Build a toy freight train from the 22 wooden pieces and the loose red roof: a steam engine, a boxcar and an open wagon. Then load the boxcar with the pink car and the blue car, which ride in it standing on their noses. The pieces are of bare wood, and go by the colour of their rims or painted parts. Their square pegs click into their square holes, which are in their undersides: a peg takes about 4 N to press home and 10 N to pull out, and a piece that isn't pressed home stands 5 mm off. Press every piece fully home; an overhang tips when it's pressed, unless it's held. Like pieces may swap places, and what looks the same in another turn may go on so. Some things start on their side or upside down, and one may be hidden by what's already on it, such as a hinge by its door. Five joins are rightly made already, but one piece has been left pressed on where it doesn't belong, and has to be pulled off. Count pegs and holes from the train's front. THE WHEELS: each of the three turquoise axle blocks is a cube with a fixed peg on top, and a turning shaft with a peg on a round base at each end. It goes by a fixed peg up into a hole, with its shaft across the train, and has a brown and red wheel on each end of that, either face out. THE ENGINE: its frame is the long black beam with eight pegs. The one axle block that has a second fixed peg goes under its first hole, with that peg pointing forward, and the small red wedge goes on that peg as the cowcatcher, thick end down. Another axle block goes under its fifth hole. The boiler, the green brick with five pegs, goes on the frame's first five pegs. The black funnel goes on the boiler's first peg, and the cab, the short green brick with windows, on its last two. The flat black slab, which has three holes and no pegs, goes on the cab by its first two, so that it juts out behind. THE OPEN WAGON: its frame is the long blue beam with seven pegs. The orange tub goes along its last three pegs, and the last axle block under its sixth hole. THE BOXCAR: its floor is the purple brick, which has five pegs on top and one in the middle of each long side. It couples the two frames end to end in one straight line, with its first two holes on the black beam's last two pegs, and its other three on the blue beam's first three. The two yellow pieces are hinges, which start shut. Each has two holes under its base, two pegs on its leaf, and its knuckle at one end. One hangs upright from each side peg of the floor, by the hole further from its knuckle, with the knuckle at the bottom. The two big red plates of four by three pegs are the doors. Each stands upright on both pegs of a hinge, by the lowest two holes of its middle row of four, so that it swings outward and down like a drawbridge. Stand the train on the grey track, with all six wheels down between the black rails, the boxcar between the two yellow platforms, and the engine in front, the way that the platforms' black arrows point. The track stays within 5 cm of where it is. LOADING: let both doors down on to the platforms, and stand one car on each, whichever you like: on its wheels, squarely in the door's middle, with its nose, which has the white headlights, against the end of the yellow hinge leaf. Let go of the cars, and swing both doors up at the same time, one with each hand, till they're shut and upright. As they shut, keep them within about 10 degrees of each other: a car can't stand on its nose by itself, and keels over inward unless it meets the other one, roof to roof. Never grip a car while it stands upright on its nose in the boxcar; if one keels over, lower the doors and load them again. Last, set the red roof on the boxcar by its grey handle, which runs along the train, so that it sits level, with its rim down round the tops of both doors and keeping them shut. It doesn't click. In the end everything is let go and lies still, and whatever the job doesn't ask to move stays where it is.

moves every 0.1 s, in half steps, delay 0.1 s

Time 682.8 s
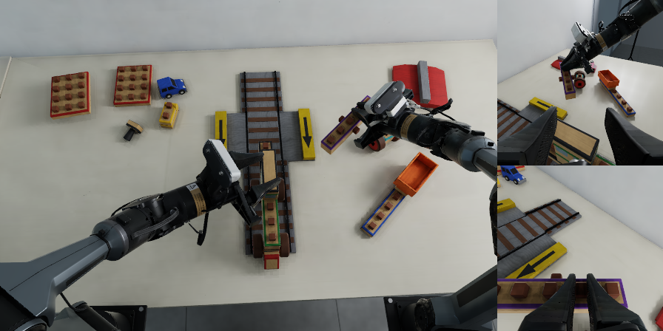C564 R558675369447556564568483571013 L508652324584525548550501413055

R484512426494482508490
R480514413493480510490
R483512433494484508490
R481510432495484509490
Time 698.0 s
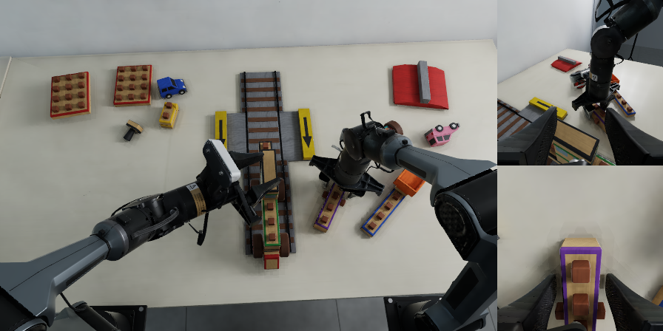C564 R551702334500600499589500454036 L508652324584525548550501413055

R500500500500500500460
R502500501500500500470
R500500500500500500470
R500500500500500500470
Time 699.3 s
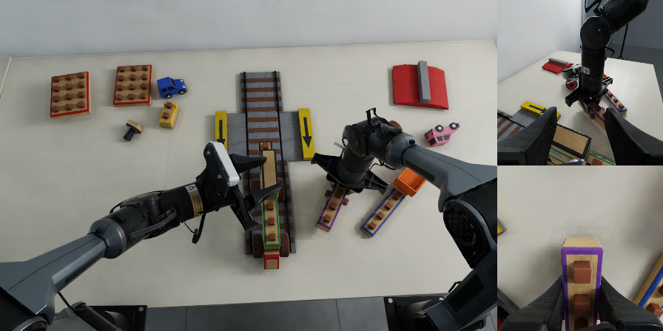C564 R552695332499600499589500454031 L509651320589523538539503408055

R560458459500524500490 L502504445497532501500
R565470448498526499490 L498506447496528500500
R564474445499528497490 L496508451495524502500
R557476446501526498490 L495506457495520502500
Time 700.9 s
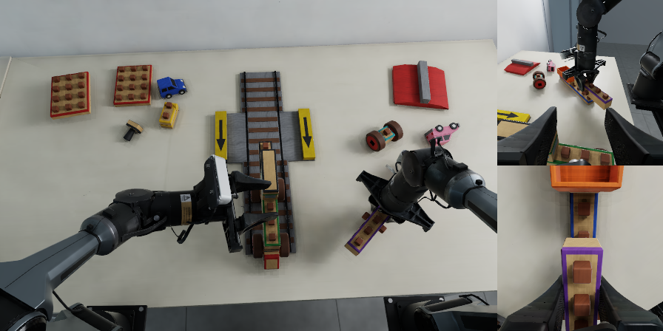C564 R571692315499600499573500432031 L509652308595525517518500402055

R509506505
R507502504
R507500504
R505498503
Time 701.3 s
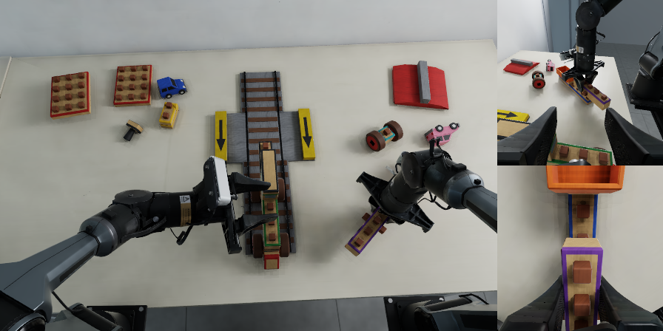C564 R571693315499600499573500432031 L509652308595525517518500402055

R505498503
R505498503
R505498503
R505498503
R505498503
R504500502
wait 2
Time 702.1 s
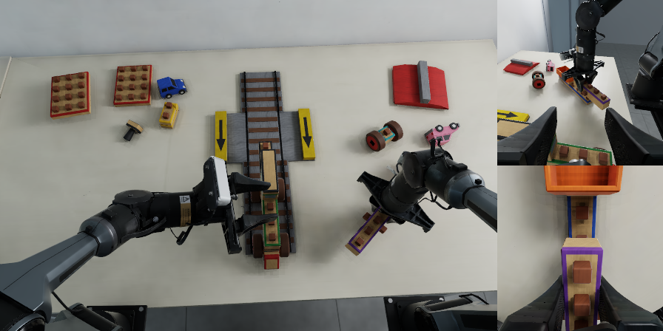C564 R572693316499600499573499432031 L509652308595525517518500402055

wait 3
R503504504
R503510506
R503510506
R504508505
R504506502
R504506500
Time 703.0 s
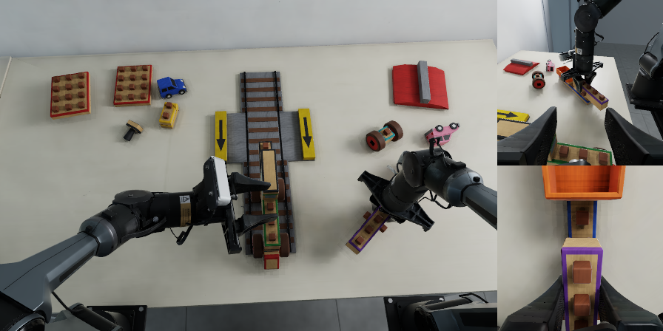C564 R572694317499600499573500431031 L509652308595525517518500402055

R504506497
R502504496
hold
hold
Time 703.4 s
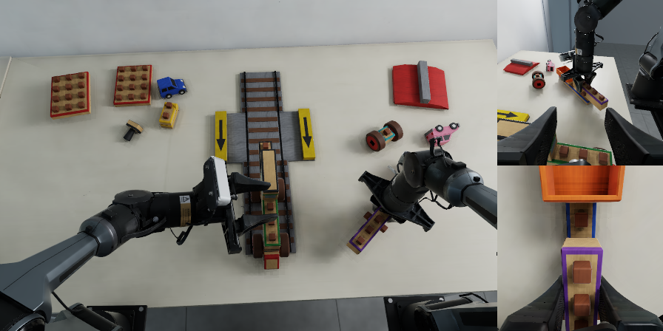C564 R573695316499600499573500432031 L509652308595525517518500402055

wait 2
R500502500
R499504502
R499506502
R499506502
R500506500
R501506498
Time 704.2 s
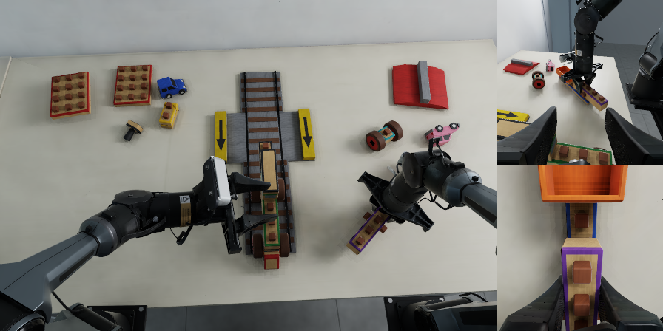C564 R573696316500600499573500432031 L509652308595525517518500402055

R501506498
R501504498
R503504499
R503502499
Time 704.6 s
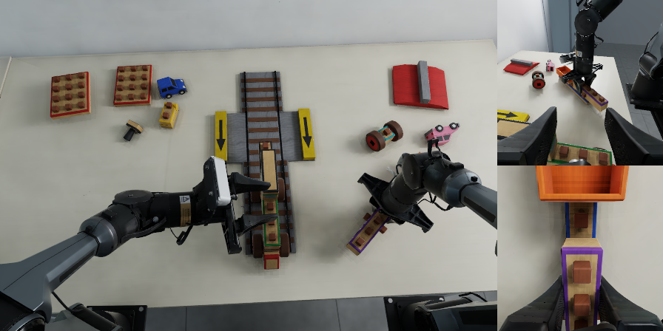C564 R573696316499600499573500432031 L509652308595525517518500402055

hold
hold
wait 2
R502514488495500497490
R505526478491500495490
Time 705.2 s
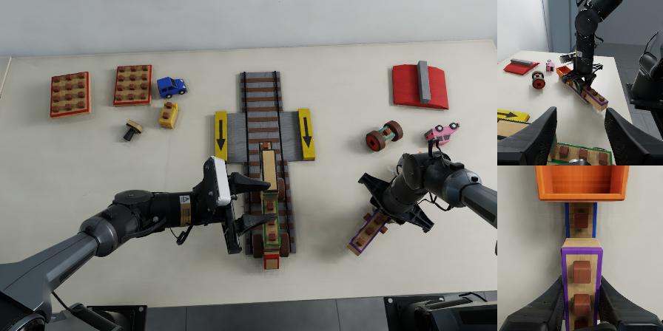C564 R573697316500600499573499432031 L509652308595525517518500402055

R509540457483500494490
R511552440474500493490
R511550445476500494490
R509540448479500493490
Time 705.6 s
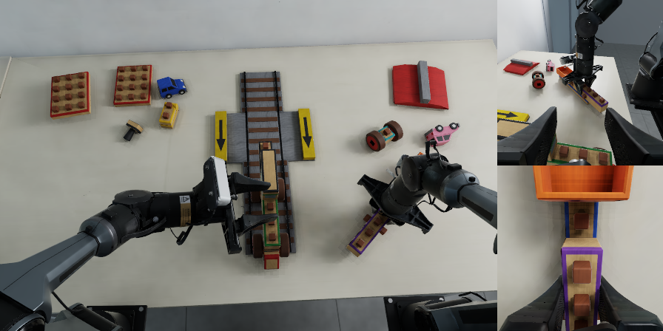C564 R573698316500600499573499432031 L509652308595525517518500402055

R500500500500500500490
R500500500500500500490
R501508489
R503508490
R502506492
R501502498498500499490
R500500500500500500490
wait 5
R500498500
R497494501
R497492501
R499490502
R498490504
R498492504
R498492504
R498492504
R498492504
R498492504
R498492504
R498492504
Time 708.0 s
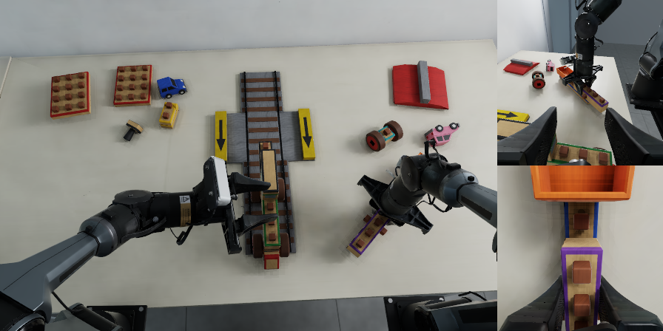C564 R573698316500600498573498432031 L509652308595525517518500402055

R498494504
R498496504
R497496505
R497496505
R497494505
R497496505
R497496505
R498496504
R498496504
R498498504503500499525
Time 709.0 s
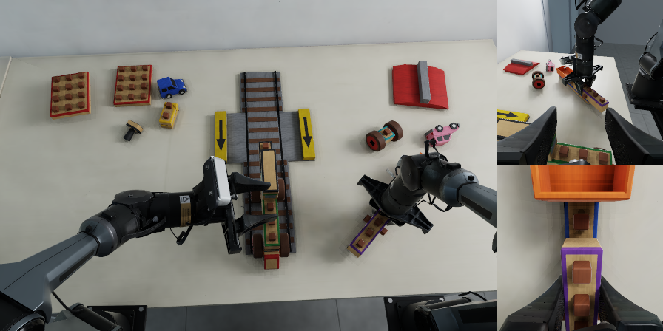C564 R573698316501600498573498432033 L509652308595525517518500402055

R501500503503500499525
R501498503503500499521
hold
hold
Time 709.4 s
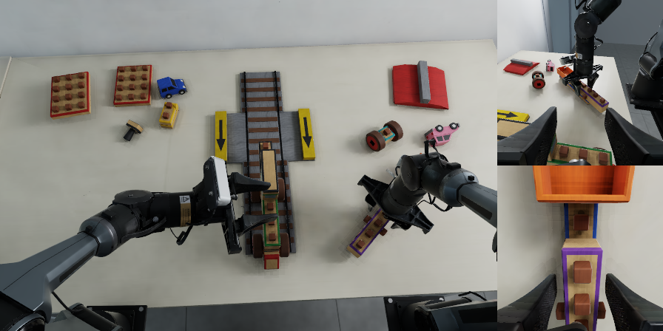C564 R573698316501600498574498432055 L509652308595525517518500402055

hold
R497454505504498502500
R498410508504496502500
R498404526508482502500
R499422540512470504500
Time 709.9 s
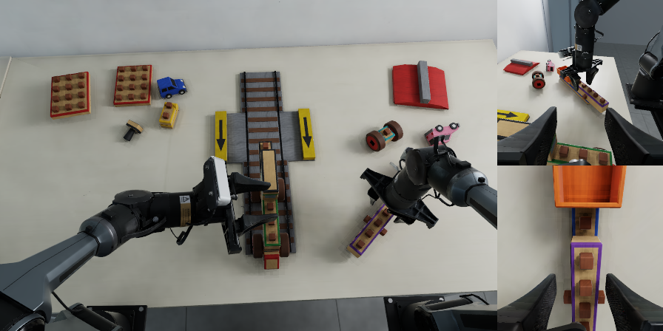C564 R573687318500600502575501434055 L509652308595525517518500402055

R500444552514460503500
R501452559516458504500
R500456561515456501500
R501460559513454500500
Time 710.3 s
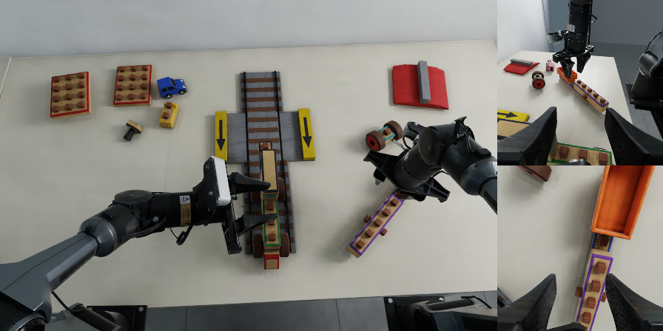C564 R574678329498599512588507453055 L509652308595525517518500402055

R501468559512454499500
R503474560510454498500
R505480561508454497500
R506484562507454495500
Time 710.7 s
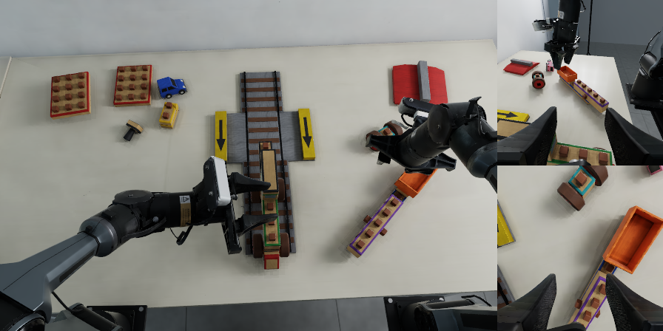C564 R574672339496598519597508478055 L509652308595525517518500402055

R508490563507452495500
R508496563505452494500
R510504564503452495500
R513510563501452494500
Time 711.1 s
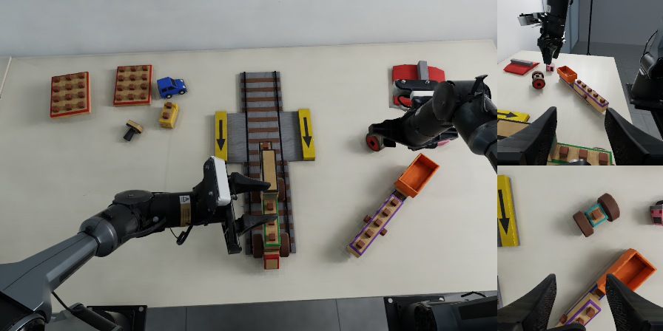C564 R576670350495597522600504504055 L509652308595525517518500402055

R514520564499452493500
R515528562498452495500
R515538562498452495500
R517544558496454495500
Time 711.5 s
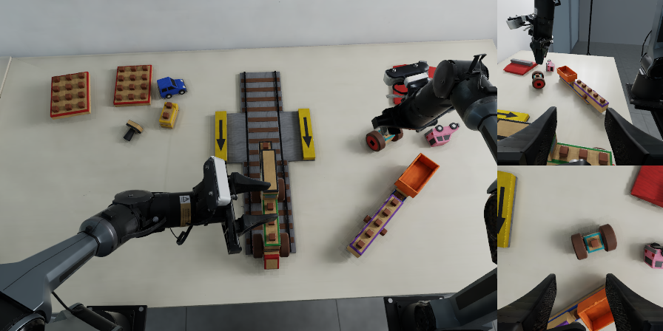C564 R579674362493598520594500534055 L509652308595525517518500402055

R511534539496468498500
R508538529496476500500
R504538522496480500500
R504540522496482500500
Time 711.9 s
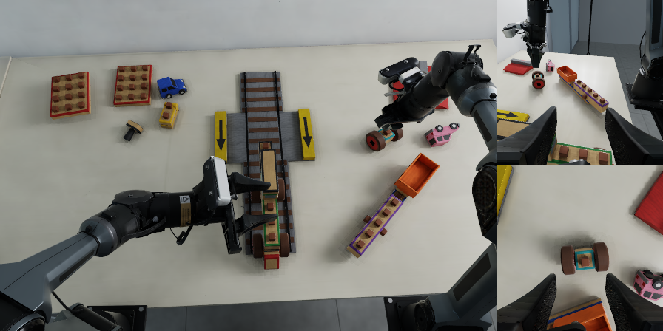C564 R581680367492598516588499547055 L509652308595525517518500402055

R505538521497484501500
R503526515499490502500
R501524512
R497522510
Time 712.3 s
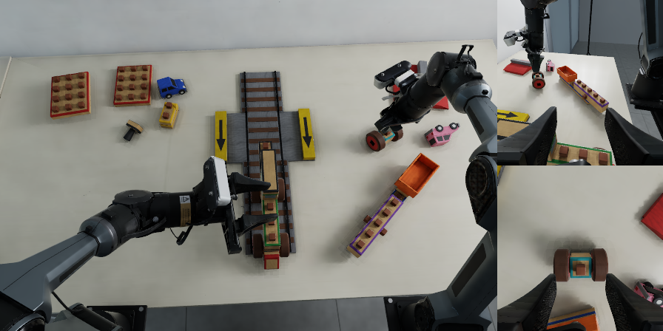C564 R582684368492599514586500552055 L509652308595525517518500402055

R497522510
R496524507
R495528504
R495530502
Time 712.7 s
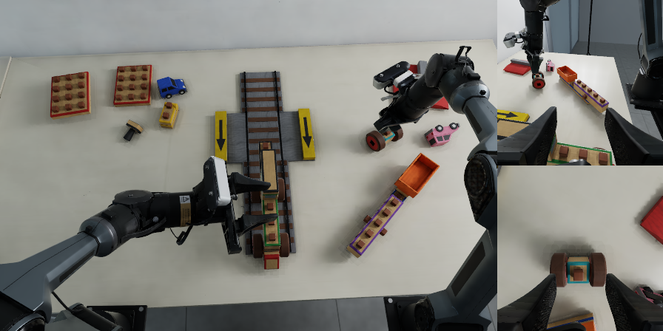C564 R582686369492598516586499552055 L509652308595525517518500402055

R496524500
R496518500
R496514500
R496514500
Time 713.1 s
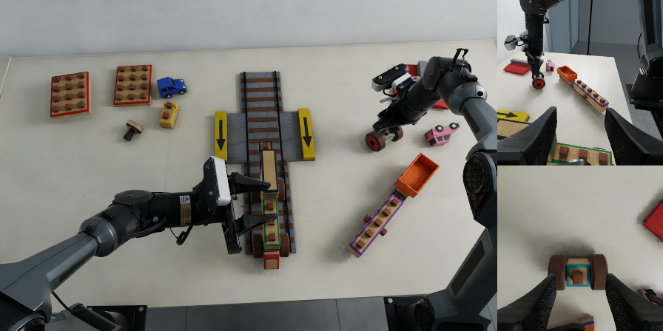C564 R582687369492598516586499552055 L509652308595525517518500402055

R496512500
R496508500
R497508501
R496508500
R496508500
R497506501
R497506501
R497506501
R496506500
R496506500
R497506501
R498506499
R498506499
R498506499
R498504499
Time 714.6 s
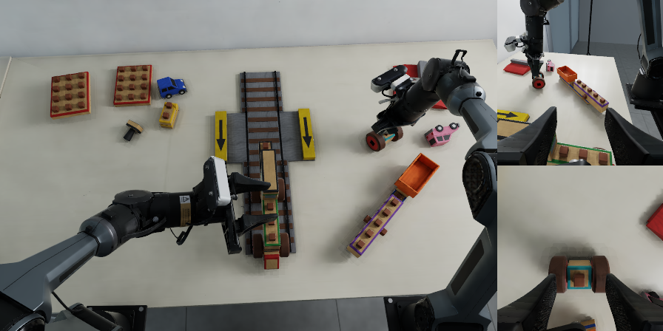C564 R581688369491598515586500552055 L509652308595525517518500402055

R498504499
R498504499
R498504499
R498504499
R498504499
R496524500497498501534
R496538500497498501534
R494544499498498499520
R494530499
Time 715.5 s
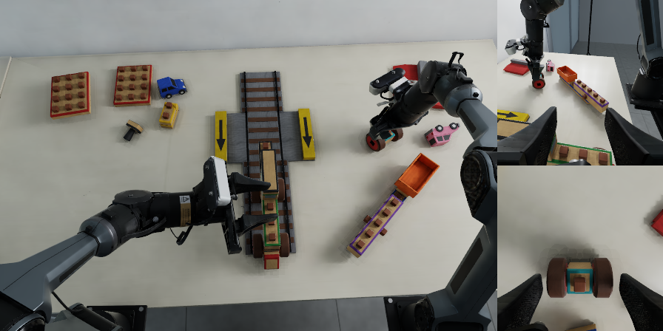C564 R581692369491599514585500552089 L509652308595525517518500402055

R495524502
R495520504
R496522503
R495522502
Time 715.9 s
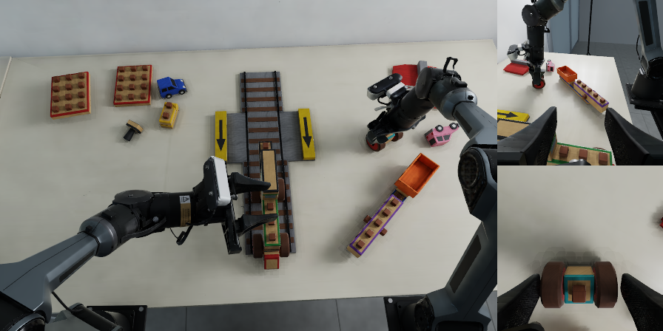C564 R582696369491599514586500552089 L509652308595525517518500402055

R495520502
R495520502
R493518501
R494514499
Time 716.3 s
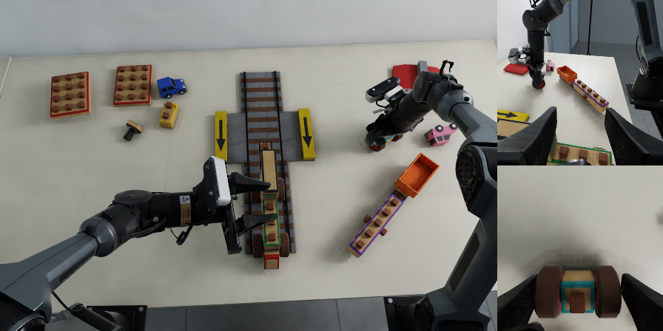C564 R582699370491599514586500552089 L509652308595525517518500402055

R494508499
R494504499
R494502499
R494502499
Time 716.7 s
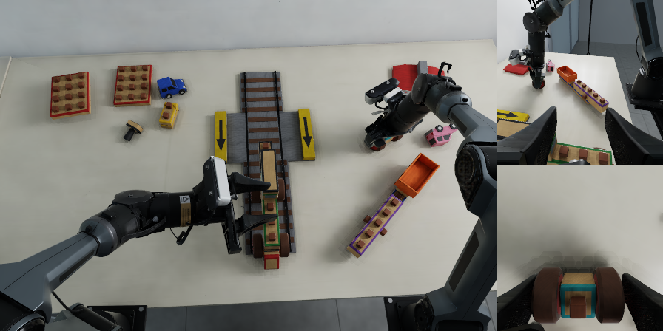C564 R582700370491599514586500552089 L509652308595525517518500402055

R496502500
hold
hold
R499500502500500500460
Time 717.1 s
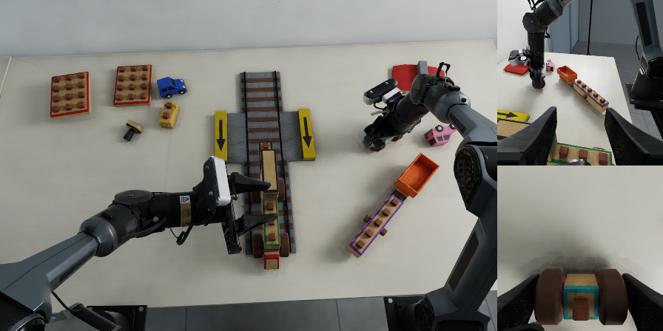C564 R581700370491599514585500552082 L509652308595525517518500402055

R499500502500500500460
R500500500500500500460
R500500500500500500460
R499500502500500500460
